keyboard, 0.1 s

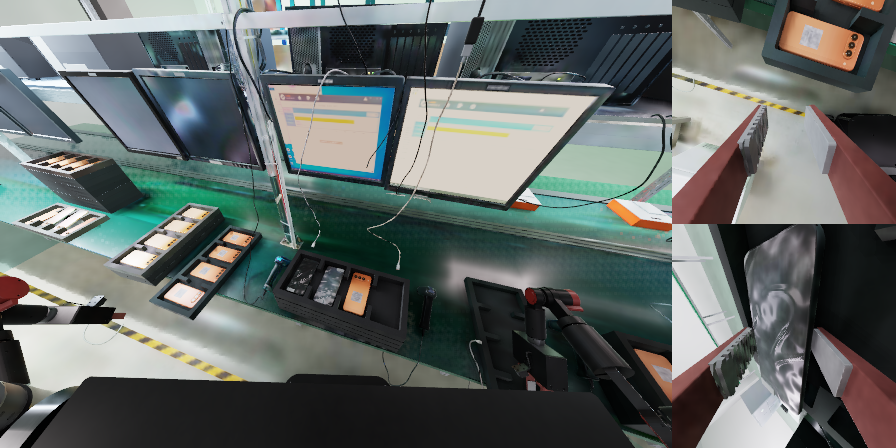R 589 752 59, -1 70 -71, 26 69 68, 46. L -736 640 249, 0 94 35, 100 0 0, 30. Base. Head 0 41. Camera 789, 0 68 73, 100 1 0

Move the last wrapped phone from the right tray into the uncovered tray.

R> a1 r4 s1
